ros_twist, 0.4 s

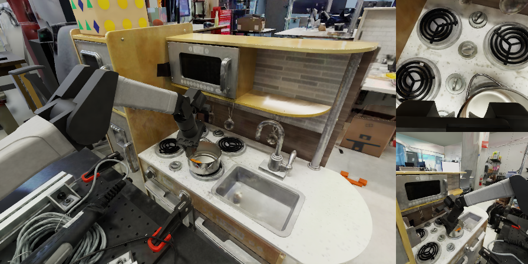R 594 91 126, 45 22 -86, 33 -94 -7, 25. Camera 202 -311 575, 62 57 -54, 66 -75 -4

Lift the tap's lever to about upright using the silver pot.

twist: {linear: {x: -0.006, y: 0.006, z: -0.004}, angular: {x: 0.02, y: -0.08, z: 0.05}}
gripper: {position: 0.025}
